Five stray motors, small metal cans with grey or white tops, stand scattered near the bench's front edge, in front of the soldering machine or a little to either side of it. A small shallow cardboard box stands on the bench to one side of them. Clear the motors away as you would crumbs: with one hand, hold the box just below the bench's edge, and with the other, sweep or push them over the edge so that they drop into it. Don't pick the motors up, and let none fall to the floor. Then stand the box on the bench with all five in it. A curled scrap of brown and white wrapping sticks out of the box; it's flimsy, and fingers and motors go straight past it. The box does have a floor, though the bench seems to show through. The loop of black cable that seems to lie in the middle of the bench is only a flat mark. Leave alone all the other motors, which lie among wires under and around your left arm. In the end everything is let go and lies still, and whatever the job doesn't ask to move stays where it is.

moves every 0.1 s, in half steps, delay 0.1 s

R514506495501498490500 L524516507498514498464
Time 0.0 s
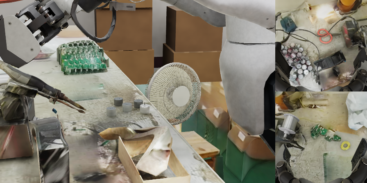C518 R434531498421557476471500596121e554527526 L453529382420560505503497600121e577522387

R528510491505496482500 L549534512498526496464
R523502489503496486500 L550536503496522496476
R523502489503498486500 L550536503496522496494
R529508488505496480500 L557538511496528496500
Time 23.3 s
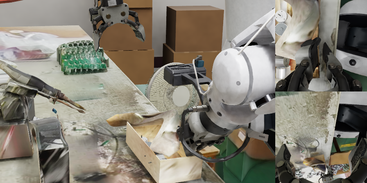C518 R488555503515599498595486530120e509465572 L522582412476573564594499535003e582484332

L484514491496498500498
L488510493
L492510496
L494514496
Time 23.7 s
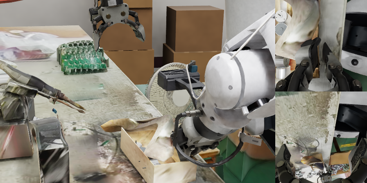C518 R488555503515599498595486530120e509465572 L519584412476574563593500536003e581486333

L498516496
Re496488498 L498514496
Re496488498 L498508498e508508508
L498504496
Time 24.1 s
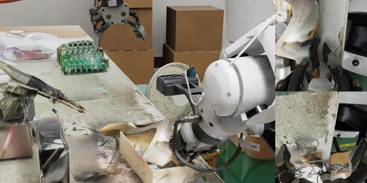C518 R488555503515599497595486529120e508464571 L519586412476573563593500536003e581487334

L500504496
L500504496
L500504496
L502504496
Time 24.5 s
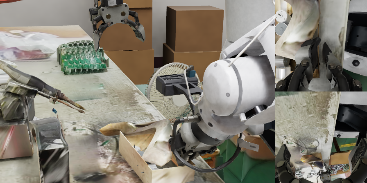C518 R488555503515599498595486530120e508464571 L519586412475573563593500536003e582488334

L502504496
L502504496
L502502496
L502502498
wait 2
L502502498498500500520
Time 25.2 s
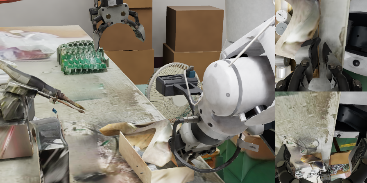C518 R488555503515599498595486530120e508463571 L519586412475573563593500536003e582488334

L502502498498500500519
L500498502500500500514
hold
hold
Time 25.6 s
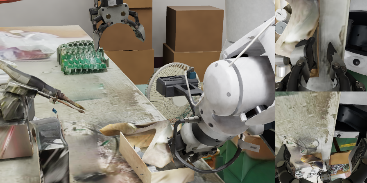C518 R488555503515599498595486530120e508463571 L519587411475574562593500536021e582487333

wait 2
L500464498500500500505
L502430496500500500505
L501404490500500500540
L505394488500500500540
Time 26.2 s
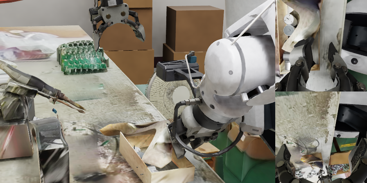C518 R488555503515599498595486530120e508463571 L519575410475574562593500537038e581480330

L504436492500502502540
L504482500498502500533
L502500500500500500521
L500498502502500500509
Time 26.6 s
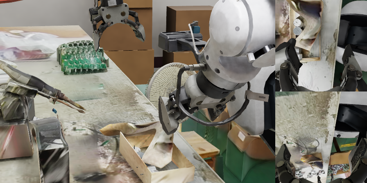C518 R488555503515599498595486530120e508463571 L520567409475574562593500537085e580471326

hold
hold
hold
hold
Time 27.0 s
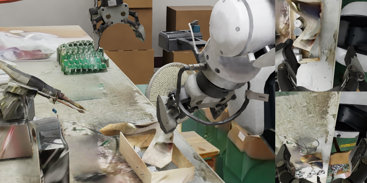C518 R488555503515599498595486530120e508463571 L520567409475574562593500537089e580471326

hold
hold
hold
hold
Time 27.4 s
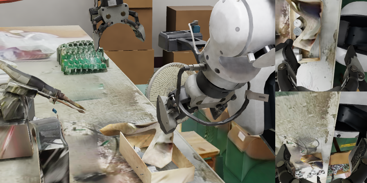C518 R488555503515599498595486530120e508463571 L520567409475574562593500537089e580471326

hold
hold
hold
hold
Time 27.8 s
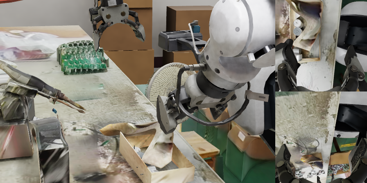C518 R488555503515599498595486530120e508463571 L520567409475574562593500537089e580471326

hold
hold
hold
hold
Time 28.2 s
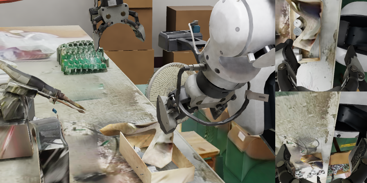C518 R488555503515599498595486530120e508463571 L520567409475574562593500537089e580471326

done
